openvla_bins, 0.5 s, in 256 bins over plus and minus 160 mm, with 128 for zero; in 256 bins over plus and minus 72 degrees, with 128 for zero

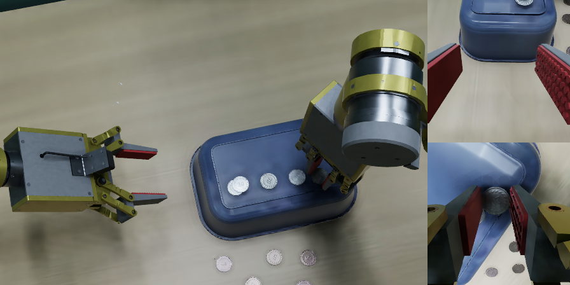R 150 41 895, -1 34 94, 69 69 -24, 23. L -85 46 889, 73 7 68, 22 91 -34, 57. Camera 952, 0 -35 -94

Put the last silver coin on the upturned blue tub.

133 123 138 128 128 128 115 128 128 128 128 128 128 174
